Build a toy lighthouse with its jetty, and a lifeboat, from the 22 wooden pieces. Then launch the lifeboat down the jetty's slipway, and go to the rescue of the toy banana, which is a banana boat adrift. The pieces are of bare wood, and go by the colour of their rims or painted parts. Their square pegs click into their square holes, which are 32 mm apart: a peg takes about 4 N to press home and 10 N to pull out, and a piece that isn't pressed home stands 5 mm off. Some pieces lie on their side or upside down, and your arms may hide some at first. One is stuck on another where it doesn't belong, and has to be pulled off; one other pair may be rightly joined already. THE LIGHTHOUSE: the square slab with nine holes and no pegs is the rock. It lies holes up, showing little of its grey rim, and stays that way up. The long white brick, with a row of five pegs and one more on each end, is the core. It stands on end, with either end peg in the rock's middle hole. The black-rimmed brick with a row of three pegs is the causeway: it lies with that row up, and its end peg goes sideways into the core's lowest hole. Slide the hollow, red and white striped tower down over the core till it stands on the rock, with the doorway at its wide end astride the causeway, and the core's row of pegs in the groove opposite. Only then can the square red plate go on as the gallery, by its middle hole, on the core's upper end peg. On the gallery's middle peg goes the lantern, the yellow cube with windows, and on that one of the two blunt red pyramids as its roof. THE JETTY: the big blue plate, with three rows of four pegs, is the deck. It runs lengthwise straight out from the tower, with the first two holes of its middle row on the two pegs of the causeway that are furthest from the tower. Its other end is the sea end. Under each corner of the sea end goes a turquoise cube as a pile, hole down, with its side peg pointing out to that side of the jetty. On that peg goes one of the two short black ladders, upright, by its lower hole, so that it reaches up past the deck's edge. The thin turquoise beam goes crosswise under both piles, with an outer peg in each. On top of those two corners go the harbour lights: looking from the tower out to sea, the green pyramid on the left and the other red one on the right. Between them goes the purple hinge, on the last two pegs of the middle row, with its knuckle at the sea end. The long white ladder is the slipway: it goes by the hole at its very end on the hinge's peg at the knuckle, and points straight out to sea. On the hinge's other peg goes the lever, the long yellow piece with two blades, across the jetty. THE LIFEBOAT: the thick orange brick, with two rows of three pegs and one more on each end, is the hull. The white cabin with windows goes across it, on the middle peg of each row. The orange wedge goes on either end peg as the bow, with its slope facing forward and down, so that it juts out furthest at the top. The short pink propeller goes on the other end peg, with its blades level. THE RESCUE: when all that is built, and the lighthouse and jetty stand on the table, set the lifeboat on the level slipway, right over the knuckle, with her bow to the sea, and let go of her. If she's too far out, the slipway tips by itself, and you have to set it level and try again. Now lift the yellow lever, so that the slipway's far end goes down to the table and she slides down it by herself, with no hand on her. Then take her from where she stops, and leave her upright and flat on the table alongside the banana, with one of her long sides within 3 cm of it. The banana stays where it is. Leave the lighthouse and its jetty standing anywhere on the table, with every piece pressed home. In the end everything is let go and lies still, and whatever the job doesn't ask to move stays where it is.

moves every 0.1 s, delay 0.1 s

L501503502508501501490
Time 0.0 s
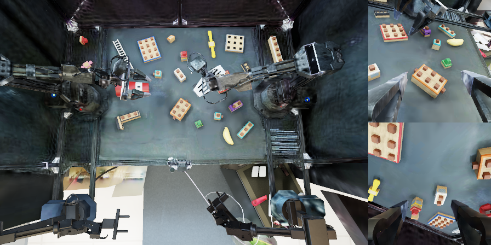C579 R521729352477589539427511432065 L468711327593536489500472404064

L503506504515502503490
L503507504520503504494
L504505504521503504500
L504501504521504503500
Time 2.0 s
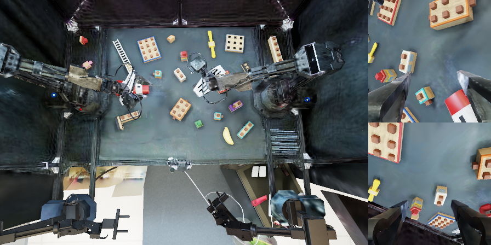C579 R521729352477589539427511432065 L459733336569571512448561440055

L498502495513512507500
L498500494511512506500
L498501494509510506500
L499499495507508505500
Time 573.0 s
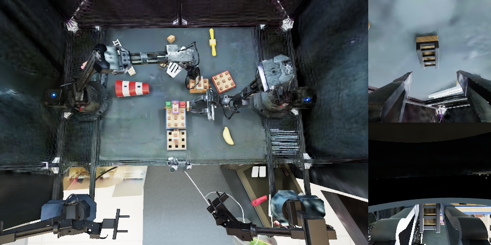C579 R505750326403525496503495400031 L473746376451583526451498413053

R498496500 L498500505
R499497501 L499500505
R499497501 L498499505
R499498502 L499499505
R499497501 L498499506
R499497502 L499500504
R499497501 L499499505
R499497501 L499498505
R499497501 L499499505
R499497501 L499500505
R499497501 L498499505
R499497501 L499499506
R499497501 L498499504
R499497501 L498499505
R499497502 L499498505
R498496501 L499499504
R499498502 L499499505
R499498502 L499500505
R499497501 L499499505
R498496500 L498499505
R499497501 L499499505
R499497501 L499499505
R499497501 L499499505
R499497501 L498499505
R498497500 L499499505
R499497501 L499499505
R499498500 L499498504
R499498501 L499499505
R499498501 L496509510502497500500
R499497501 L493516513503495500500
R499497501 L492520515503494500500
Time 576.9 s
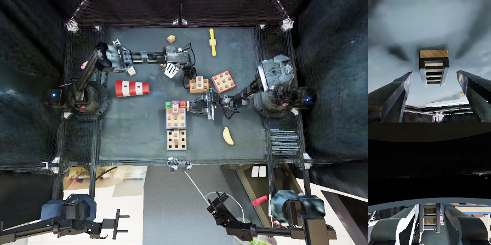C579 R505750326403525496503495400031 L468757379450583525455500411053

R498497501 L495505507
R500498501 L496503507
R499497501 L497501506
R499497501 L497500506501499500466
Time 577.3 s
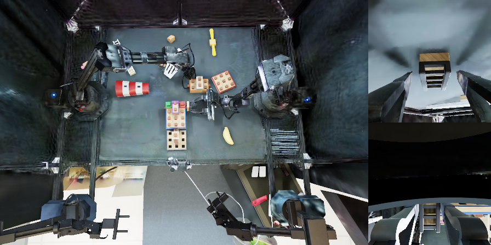C579 R505750326403525496503495400031 L468758380450583525455500411053

R499497501 L497500505501499501466
R499498501 L498499505501499500479
R499497501 L499499505501499500490
R499497501 L499499505501499500490
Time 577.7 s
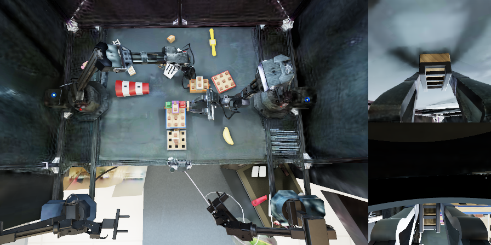C579 R505750326403525496503495400031 L468759380450583525455500411030

R499497501 L498499506501499500490
R499497501 L498500506
R499498501 L499499506
R499497501 L499499505
R499497502 L499499505
R499497502 L498499505
R499498502 L498498504
R498497500 L498499506
R500498502 L498500506
R498497500 L498500505
R499498501 L498499506
R499497501 L498498506
R499497501 L497500506
R500498501 L498499505
R499497501 L499499505
R499498501 L498500506
R499497501 L498499506
R498496501 L498499506
R498496501 L499484506
R498496501 L502468506501500498490
R499497500 L502450502501500497490
R499497500 L504434498502500494490
R499498501 L500427495501500494490
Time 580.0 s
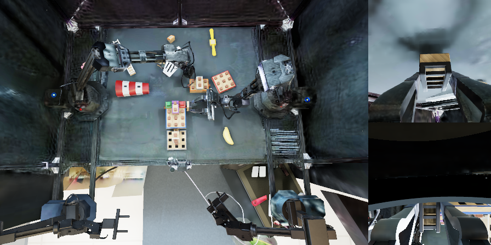C579 R505750326403525496503495400031 L467748379449582525455499411030

R499497501 L497427491501501495490
R499497501 L493428489501501495490
R499498502 L491428487501502494490
R498496501 L488429487501502494490
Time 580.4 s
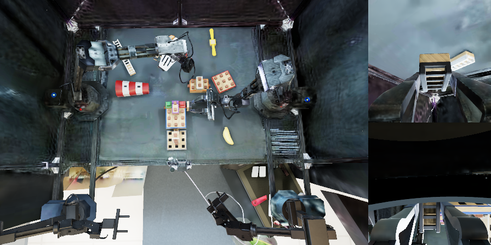C579 R505750326403525496503495400031 L464727376451584525454500411030

R499497501 L484430487500501494490
R499498501 L482433485500501493490
R499498501 L480434483500502491490
R498496501 L490452479499504486490
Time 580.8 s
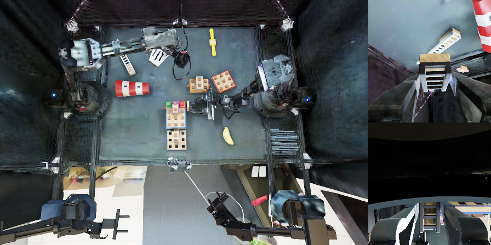C579 R505750326403525496503495400031 L458706370456586524453501412030

R499497501 L499469476499505482490
R499498502 L512492475498506479490
R499497501 L520505475498506478490
R499497501 L526512474497505477490
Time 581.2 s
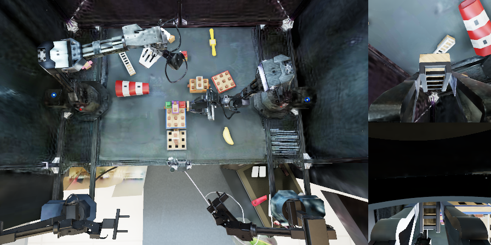C579 R505750326403525496503495400031 L461703362478594525447510415030

R499498501 L527514472496504478490
R499497501 L526512471495503478490
R499497501 L525511470494503478490
R499497501 L524509468493502478490
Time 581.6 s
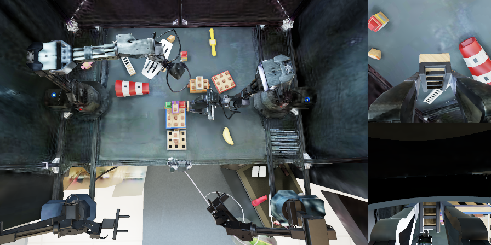C579 R505750326403525496503495400031 L471711353503598520447518417030

R499497501 L523507467492501478490
R499497501 L521505467491500478490
R499498501 L519503468491500479490
R499497500 L512500478494500485490
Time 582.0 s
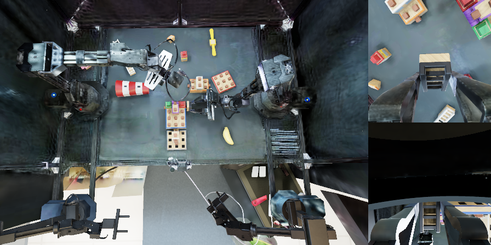C579 R505750326403525496503495400031 L479715341527596510451523416030

R499497501 L511498481494499487490
R499498501 L509497483493498488490
R499498500 L509496482493498487490
R498496501 L506496486495499490490
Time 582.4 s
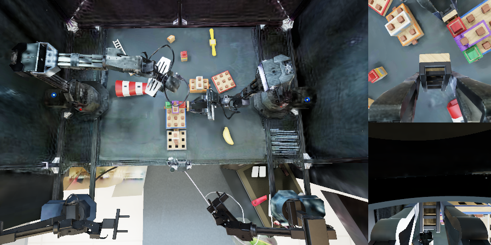C579 R505750326403525496503495400031 L483717334540592504455523414030

R498496501 L505496488496499492490
R499497501 L505496490496499492490
L505495490496499492490
R499498501 L505496490496499493490
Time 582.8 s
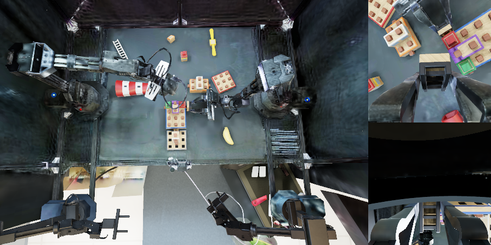C579 R505750326403525496503495400031 L484717330547588500457523413030

L505496490495499493490
R499498500 L505495491496499493490
L504496493497498494490
R499498501 L503496496498499496490
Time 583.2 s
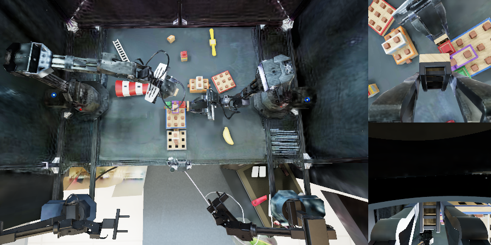C579 R505750326403525496503495400031 L486717327552585497459522411030

R498496500 L503495499499499497490
R499497501 L502498499
R498496500 L503495500
R499498501 L502496499
R499497501 L502496501
L502497500
R499497501 L502496500
R499497501 L502496500
R499498502 L503496501
L502496500
R500497502 L502496500
R499498500 L502496501
R498497501 L503495500
R499498501 L502497500
R499497501 L502497500
R499497501 L504494492496499491490
R499497500 L506493483492497484490
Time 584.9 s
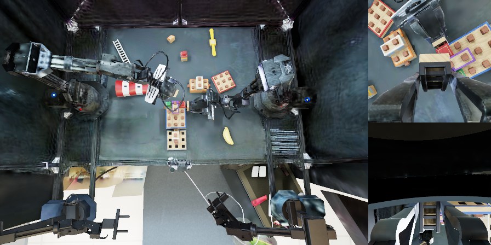C579 R505750326403525496503495400031 L486717326555584496460522411030

R498497501 L505491477488496481490
R499497501 L502488476487497481490
R498497501 L499488479486496482490
R499498502 L498487482486495483490
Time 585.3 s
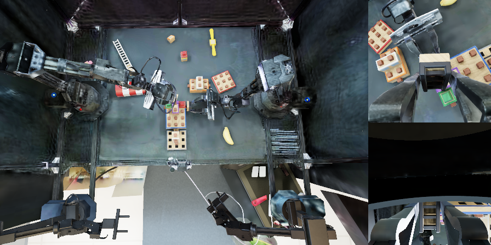C579 R505750326403525496503495400031 L488714317571569488468517407030

R499497500 L496487485485494483490
R499497501 L494487488486494483490
R499497501 L491487491486494483490
R498496501 L490487494486494483490
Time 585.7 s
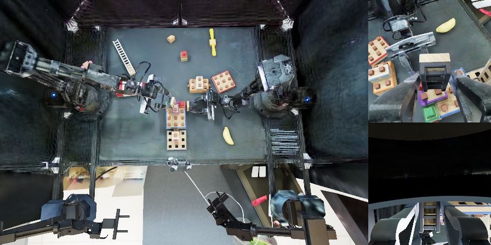C579 R505750326403525496503495400031 L487710311584551483477506403030

R499497501 L488487497486493483490
R499498500 L486486500486493483490
R499498501 L483490504486493484490
R499498501 L481493508486492485490
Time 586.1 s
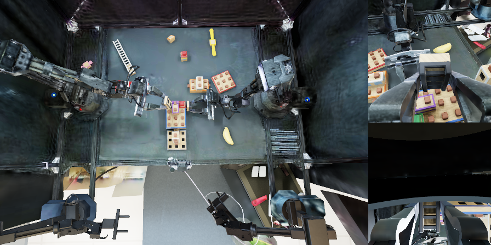C579 R505750326403525496503495400031 L483705310594531484485493401030

R498496500 L483511509490493491490
R499497500 L486528507494494498490
R499497501 L488536508496494501490
R499498500 L491543505499496505490
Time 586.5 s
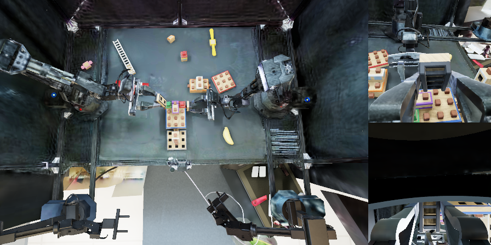C579 R505750326403525496503495400031 L478710312597522489493483402030

R499497501 L494545504502497508490
R499498502 L495546504503498510490
R499497501 L497532502502499507490
R499497501 L496533502503500508490
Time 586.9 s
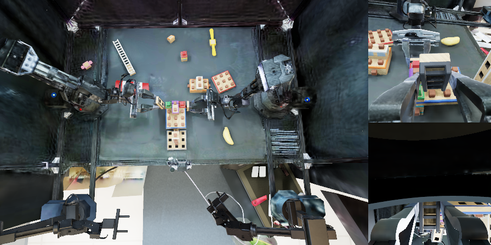C579 R505750326403525496503495400031 L475723314595531492497484401030

R499497501 L493537502503500509490
R498497501 L491545503504500511490
R499497502 L494531503503500507490
R499498501 L492532503503500508490
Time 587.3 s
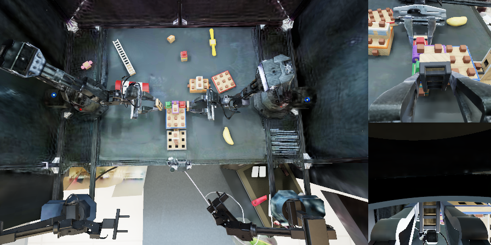C579 R505750326403525496503495400031 L472735315591541493499487401030

R499497501 L490535504504499509490
R499498501 L487541505504499511490
R499497501 L489531504504500508490
R499497502 L494526504503500507490
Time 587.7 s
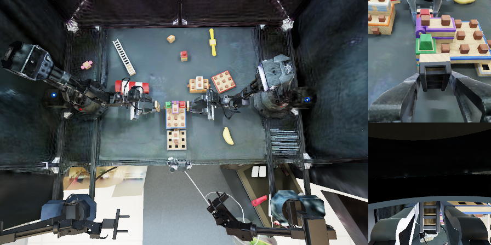C579 R505750326403525496503495400031 L469745316587550496501490401030

R499496502 L498524504503500506490
R499498501 L500524505503500506490
R499497502 L502519506503499505490
R499497501 L503512506502498503490
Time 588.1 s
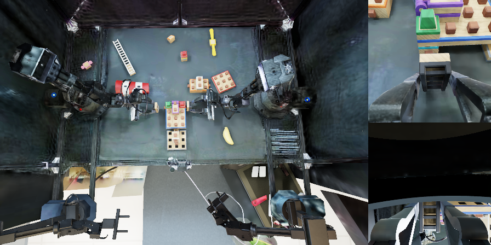C579 R505750326403525496503495400031 L467753317583556497501493400030

R499498500 L507506504
R499497500 L509504503
R499497501 L510503503
R499498501 L512501503
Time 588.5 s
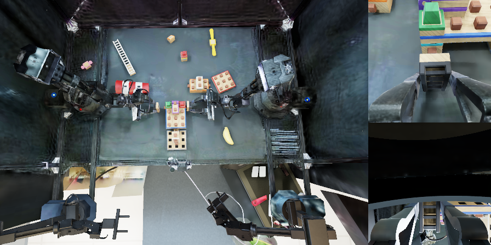C579 R505750326403525496503495400031 L469754318582557498502493400030

R499498500 L511502502
R499497501 L510502502
R499497500 L508501501
R499497501 L504502502
